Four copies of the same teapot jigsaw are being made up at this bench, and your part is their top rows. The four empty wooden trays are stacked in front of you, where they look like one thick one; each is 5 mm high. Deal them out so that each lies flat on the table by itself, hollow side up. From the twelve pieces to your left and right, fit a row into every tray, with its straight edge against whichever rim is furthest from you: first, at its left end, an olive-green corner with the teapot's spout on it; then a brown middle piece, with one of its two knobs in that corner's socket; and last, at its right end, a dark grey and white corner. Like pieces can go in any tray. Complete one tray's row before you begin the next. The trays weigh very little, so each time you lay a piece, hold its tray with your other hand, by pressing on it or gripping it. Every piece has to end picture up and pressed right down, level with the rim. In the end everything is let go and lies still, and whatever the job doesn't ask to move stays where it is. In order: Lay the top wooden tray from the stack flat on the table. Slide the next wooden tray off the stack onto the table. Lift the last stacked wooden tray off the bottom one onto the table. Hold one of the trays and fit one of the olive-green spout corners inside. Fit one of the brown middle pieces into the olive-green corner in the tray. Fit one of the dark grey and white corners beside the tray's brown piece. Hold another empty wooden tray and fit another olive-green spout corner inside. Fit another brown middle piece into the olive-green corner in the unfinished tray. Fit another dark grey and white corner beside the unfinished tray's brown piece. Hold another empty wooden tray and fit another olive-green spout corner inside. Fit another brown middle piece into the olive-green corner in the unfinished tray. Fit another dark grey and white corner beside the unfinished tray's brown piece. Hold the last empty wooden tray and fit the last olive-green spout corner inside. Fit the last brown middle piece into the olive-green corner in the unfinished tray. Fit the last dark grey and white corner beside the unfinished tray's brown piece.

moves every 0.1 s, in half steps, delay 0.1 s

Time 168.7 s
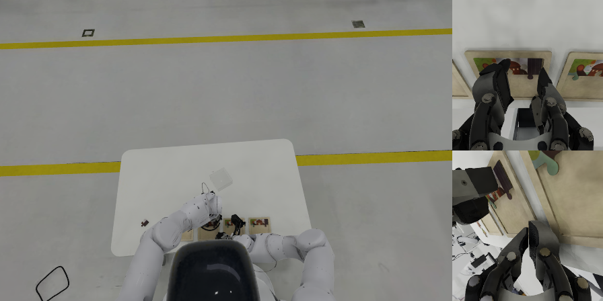C560 R481861333443573538561569460000e573760298 L476858348498600499600502506031e439741304

R494480506 L439490480500480498510
R491476509 L406488470500468498510
R445468508 L374490460498460500506
R403464508 L369494455498456500500
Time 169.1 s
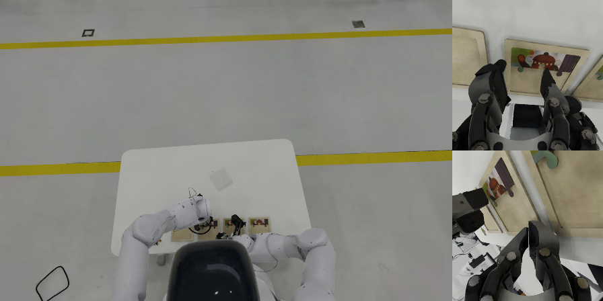C560 R481860332444575537563567460000e572759298 L462857344498600500597502523040e423737305

R360472503504498506500 L365498453498454498500
R352490502504500504500 L365498453498454498500
R374498498e403536480 L361502449498454500500
R400496499e423528475 L363504449498454500500
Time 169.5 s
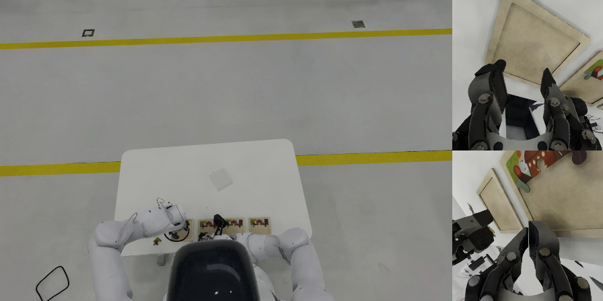C560 R458858332444574537563567461000e557763299 L435856335499600499585501552040e398735298

R448496503 L375506452500458500500
R476490504 L389508459500462500500
R491490507 L428508471498474498500
R493490510 L459504483500486500500
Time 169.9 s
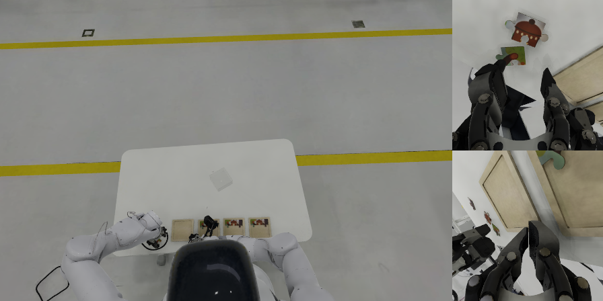C560 R449859331444574537563567461000e549766296 L412857327499600498567502574040e382733287

R491490509 L486502495
R493492508 L496500498
R496494504
R498496502
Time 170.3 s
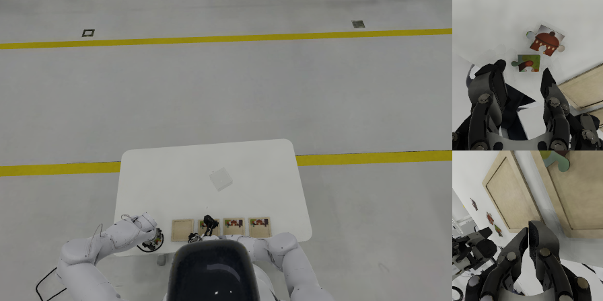C560 R449858331444573538562568460000e548766296 L408858325499600499564502576040e380733284

hold
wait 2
R498506500
R498514500
R500520498
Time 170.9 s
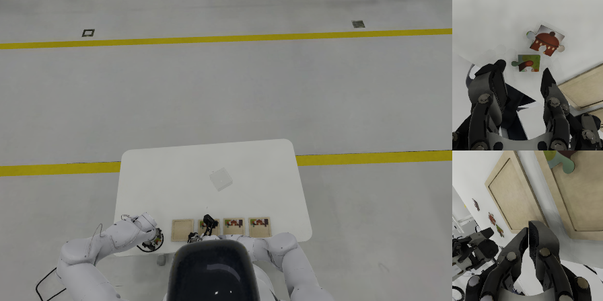C560 R448858332443573538561569461000e548766296 L408858325499600499564502577040e380733284

R500520496
R500514496 L500500502
R500510496 L500502502e507490513
R502508496 Le507490513
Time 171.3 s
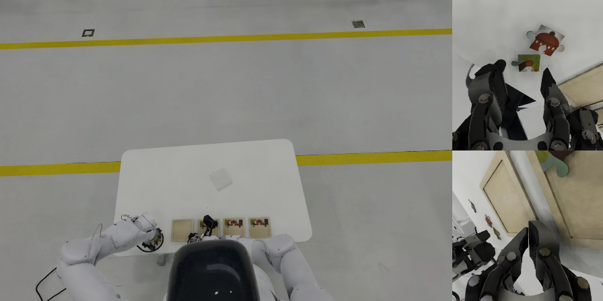C560 R448860332443573538561569461000e546767295 L409858325500600499564501577040e380733284

R502506496 L494500502
R502504498 L496500502
R502504498
R502504498
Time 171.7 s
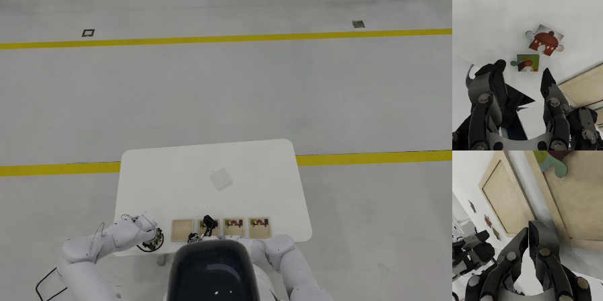C560 R448861332443573538561569461000e546767295 L408858326499600499564502577040e380732285

R502504498
R502502498
hold
hold
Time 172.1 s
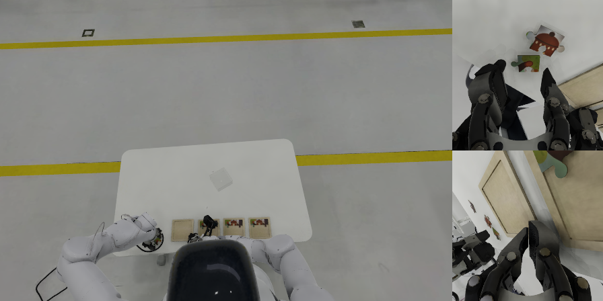C560 R448861332443573538561569461000e546767295 L408858326499600499564502577040e381732286

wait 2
L500510500
R500500500 L498520500
L500526496
L500526494
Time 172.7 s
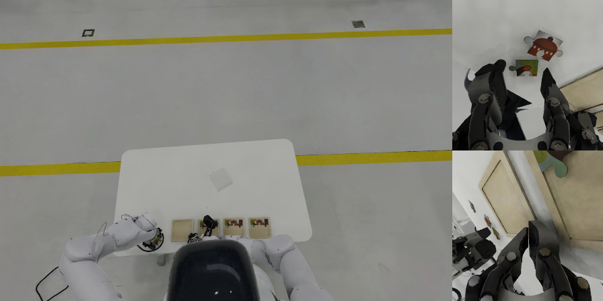C560 R448861332443573538561569461000e546767295 L408860326499600499564501577040e382733286

L500518496
L500510494
L500504496
L500502496
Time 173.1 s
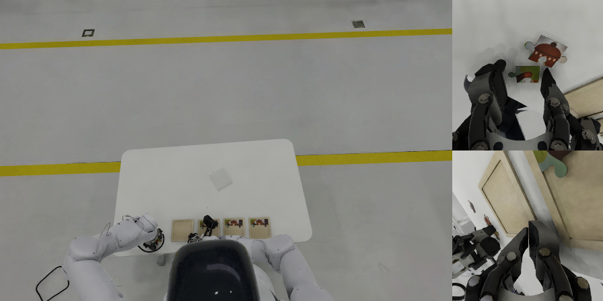C560 R448861332443573538561569461000e546767295 L408863326499600499564501577040e383735287

L500502496498502500496
L500502496
L500502498500500500490
L502502498500500498491
L502502498500500498494e504492506
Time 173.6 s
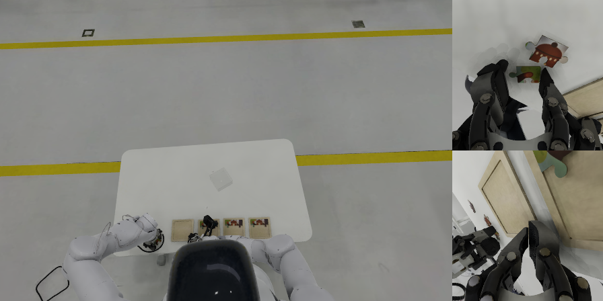C560 R448861332443573538561568461000e546767295 L408863326499600498564502577035e383735287

L500500500500500500500
L500500500500500500500
L502510500
L502510498500500500506
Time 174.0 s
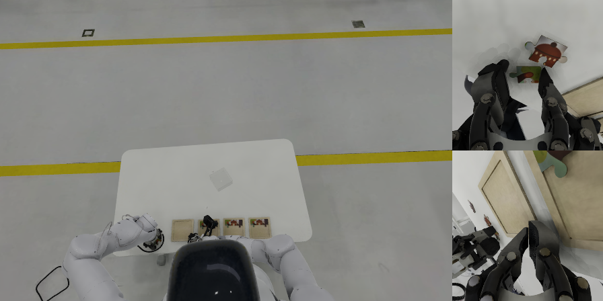C560 R448861332443573538561568461000e546767295 L408863326500600499564501577034e384734288

L500508496
L500522494
L500518494
L500524494e510516501
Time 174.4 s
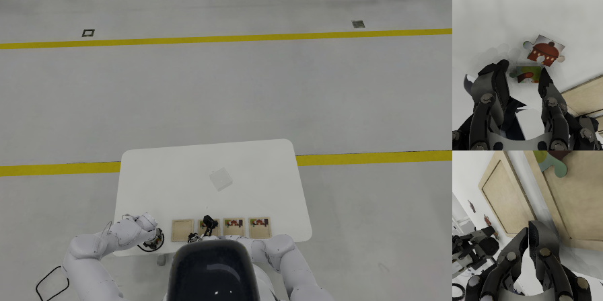C560 R448861332443573538561568461000e546767295 L408862327500600499564501577034e384734288

L501520488e506514500
L501516488
L501530486e510518501
L501518484
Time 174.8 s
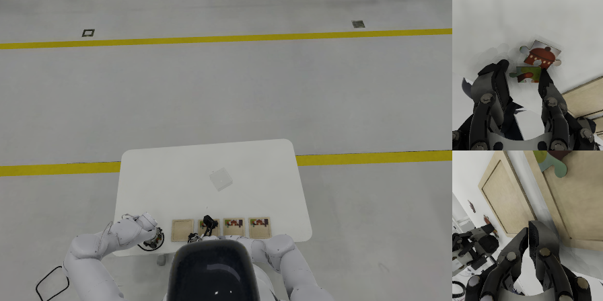C560 R448861332443573538561568461000e546767295 L408862328500600500564500577034e384734288

L501528480e508516501
L501516484
L501526478e508516499
L503516482
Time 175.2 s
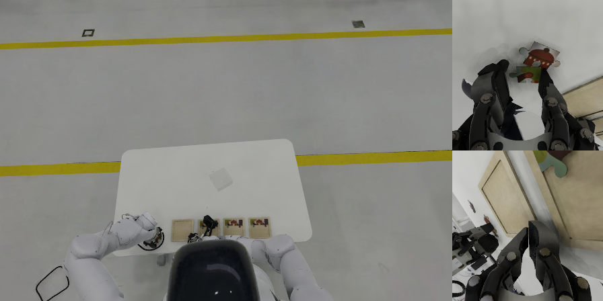C560 R448861332443573538561568461000e546767295 L408862329500600500564500577034e384734288

L502526476e506516498
L503508482496500500514
L500500500500500500500
L500500500500500500496
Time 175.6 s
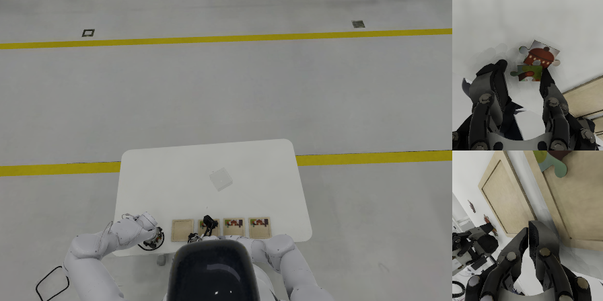C560 R448861332443573538561568461000e546767295 L408863328500600500564500577041e384734288

L498500500500500500491
L500502496500500500494
hold
hold
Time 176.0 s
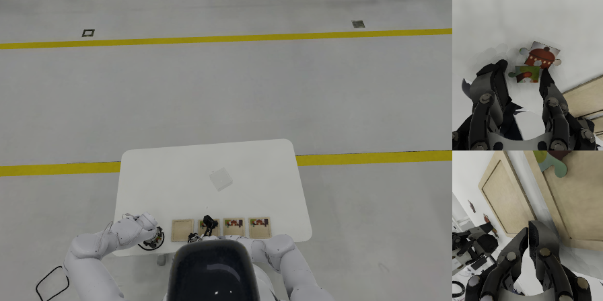C560 R448861332443573538561568461000e546767295 L408862329500600500564500577037e384734288

hold
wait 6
R500502500
hold
hold
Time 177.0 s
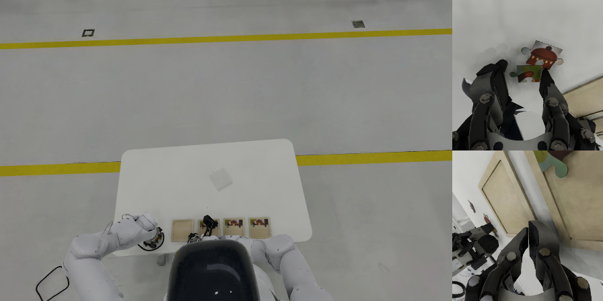C560 R448861332443573538561569461000e546767295 L408863328500600500564500577037e384734288

hold
hold
L525498520498478500500
L549494539498456500500
L586492568500434498500
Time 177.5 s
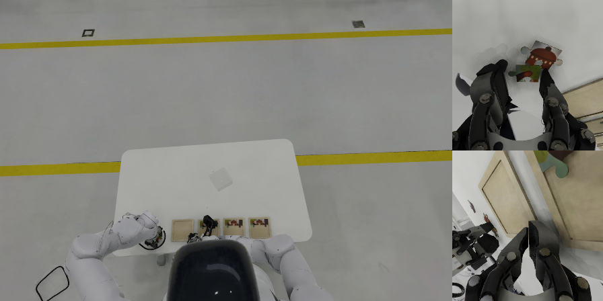C560 R448861332443573538561569461000e546767295 L410862330499600499554501584037e386736289

L605492579500418498500
L598494569500430498500
L579498551498446498500
L538500529498472498500
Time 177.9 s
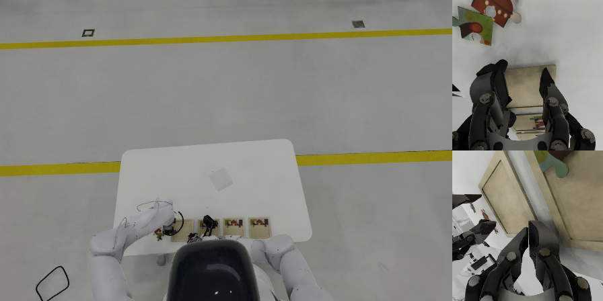C560 R448861332443573538561569461000e546767295 L428861344500600498505502600037e397744293

L515500511
hold
hold
hold
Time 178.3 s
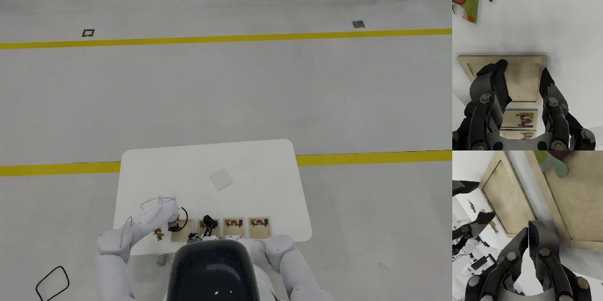C560 R448861332443573538561569461000e546767295 L431861346501600498497502600037e401746294

L500494500
L500488498500502500500
L471478480502520500507
L446472462502536500507
L420484445500544502505
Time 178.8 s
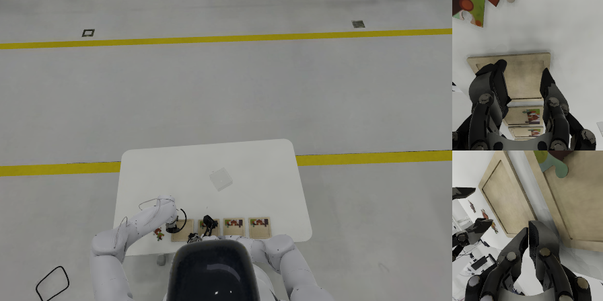C560 R448861332443573538561569461000e546767295 L428858344501600499508501600041e396744293

L416498438500548500500
L429504445498540500500
L445504458498528502500e473468490
L475500482500514502500e490478501
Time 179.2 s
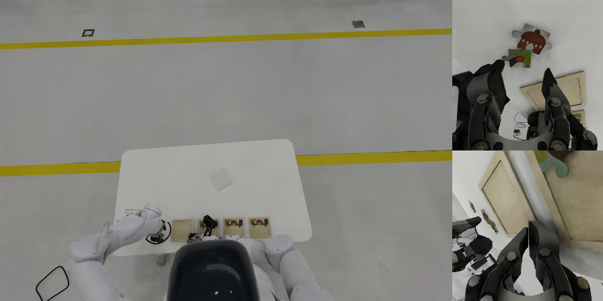C560 R448861332443573538561569461000e546767295 L414858333500600498538501593043e384737287

L488496495
hold
hold
hold
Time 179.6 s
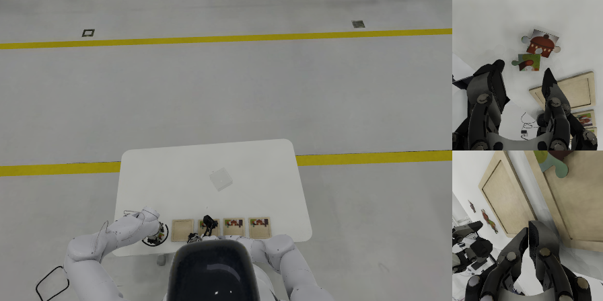C560 R448861332443573538561569461000e546767295 L412857331500600498541502591043e384735287

hold
L498510502
L498520502
L500526500
L502524498500498498500
L502516498
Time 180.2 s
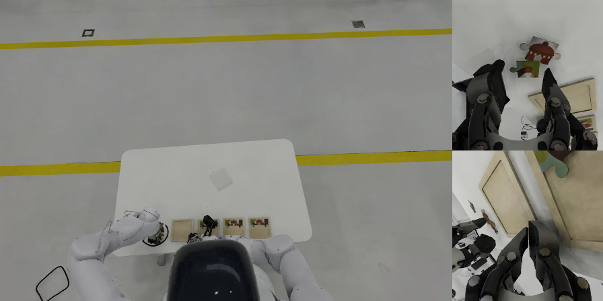C560 R448861332443573538561569461000e546767295 L411861332500600499541501591043e385736288

L500510498
L502504500e509496511
Le507494511
hold
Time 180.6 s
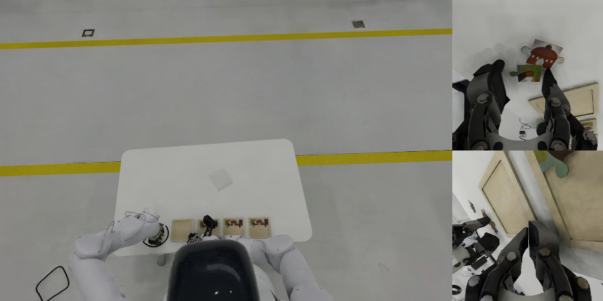C560 R448861332443573538561569461000e546767295 L411863331500600499540501592043e386737289

hold
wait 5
L500502500
L500504500
hold
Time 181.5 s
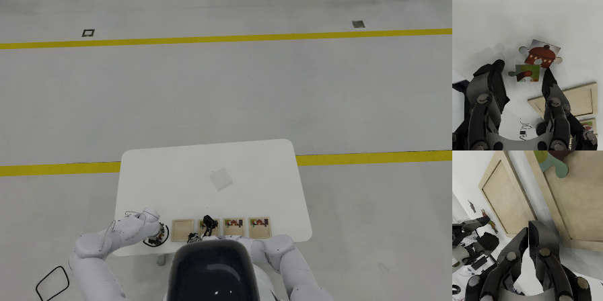C560 R448861332443573538561569461000e546767295 L412862332500600499540501591043e386737289

L498502496
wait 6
L500502500
hold
hold
hold
hold
hold
L500502500500500502492
L500502500500500502492
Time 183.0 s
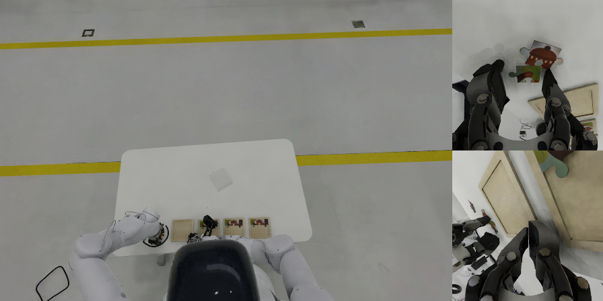C560 R448861332443573538561569461000e546767295 L411863332500600499540501592043e387737289

L502502502500500500488
L502498502500500498491
L502498502502500500494
L500494502
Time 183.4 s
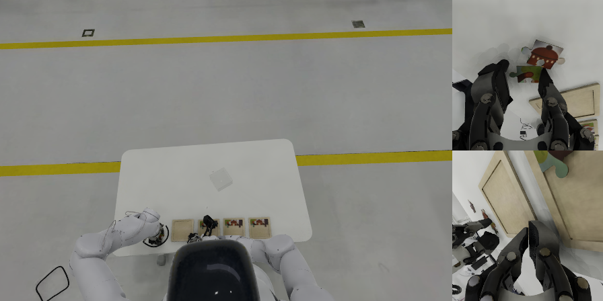C560 R448861332443573538561569461000e546767295 L411863331500600498540502592034e387737289

L500494502
L500496502
L500496504500500500506
L500496504
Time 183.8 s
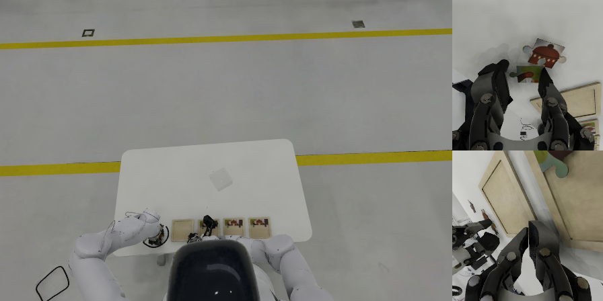C560 R448861332443573538561569461000e546767295 L411862331500600499541502591034e386737289

L500496504
L500496504
L500498504
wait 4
L500492500
L500482500
L496472494
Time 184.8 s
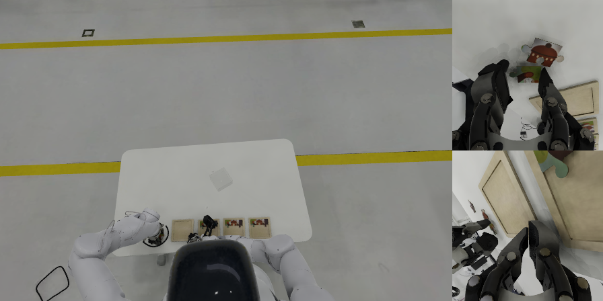C560 R448861332443573538561569461000e546767295 L411861331500600498541502591034e386736289

L493464487
L489478481
L487496481
L487516479
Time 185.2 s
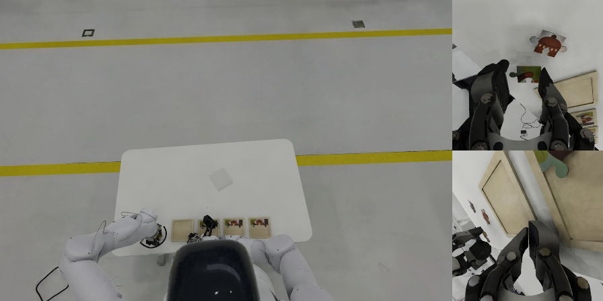C560 R448861332443573538561569461000e546767295 L410856329500600499540501591034e382732287

L487528477e504506502
L491526481e508506505
L495518492
L500510500
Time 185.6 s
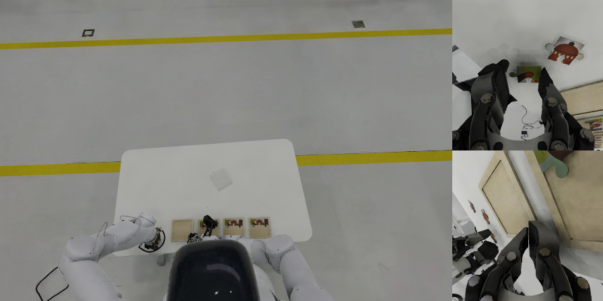C560 R448861332443573538561569461000e546767295 L408860326500600499540501592034e382733287

L500508496
L500506496500500500514
L498504498500500500510
L498502498500500500506
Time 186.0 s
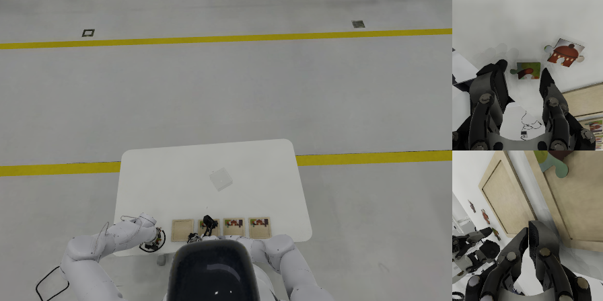C560 R448861332443573538561569461000e546767295 L408861326500600499540501592041e382734287

hold
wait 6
L500494500
L500488500
L500476502
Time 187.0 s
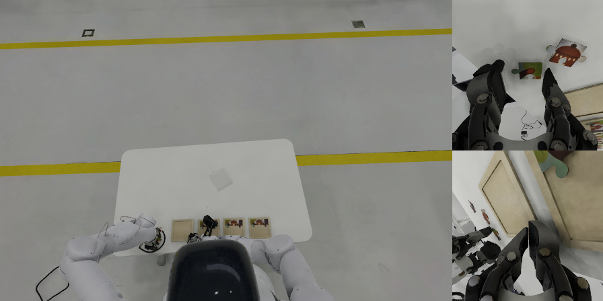C560 R448861332443573538561569461000e546767295 L408861325500600499540501592044e382733286

L502468502
L504480502500502500500
L504494502
L504502502
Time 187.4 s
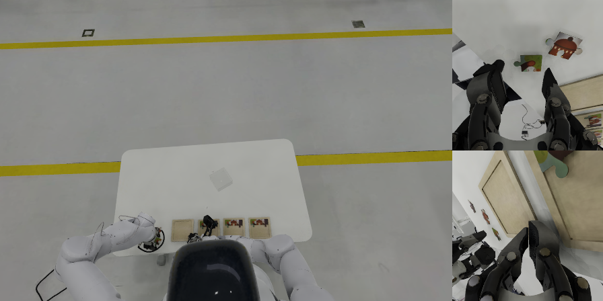C560 R448861332443573538561569461000e546767295 L408857325499600498541502591044e380731286

L504504502
L502504500
hold
hold
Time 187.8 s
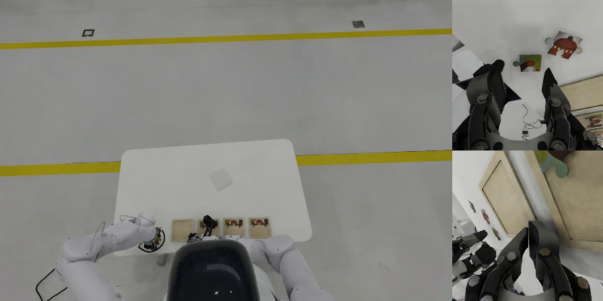C560 R448861332443573538561569461000e546767295 L409858325500600498541502591044e381731286

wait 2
L500510504
L500520504500498498500
L500524502
L500524500
L500516500
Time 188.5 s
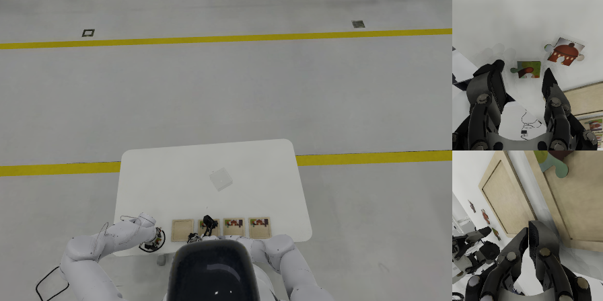C560 R448861332443573538561569461000e546767295 L409861326500600499540501592044e382733287

L500508498
hold
hold
L500500500500498500493
L500500500500498500493
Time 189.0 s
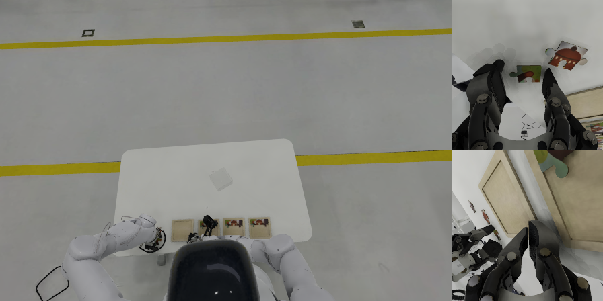C560 R448861332443573538561569461000e546767295 L408863326500600498540501592043e383735287

L502500500500500500488
L502498502502500500490
L502498500502500500494
hold
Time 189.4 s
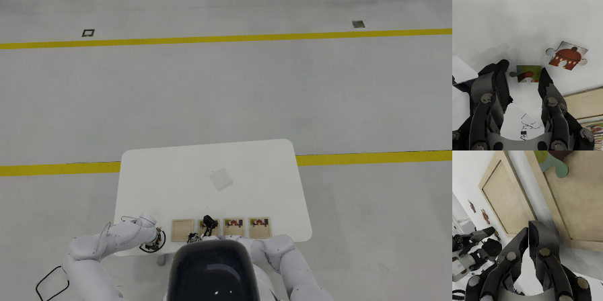C560 R448861332443573538561569461000e546767295 L408863326500600499540501592034e383735287

hold
hold
L500492502500498500506
L502482502
L528470528500484500500
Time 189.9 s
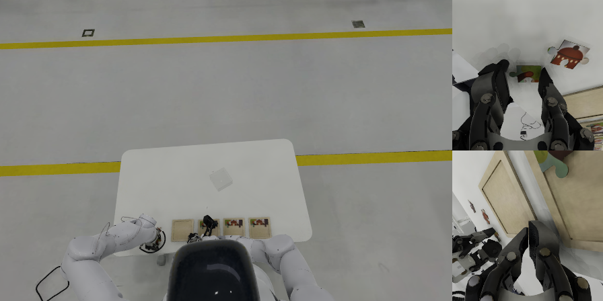C560 R448861332443573538561569461000e546767295 L408862325500600498540501592034e383734287

L555462552500472500500
L581474576502464498500
L587492582502458498500
L583512574502460500500
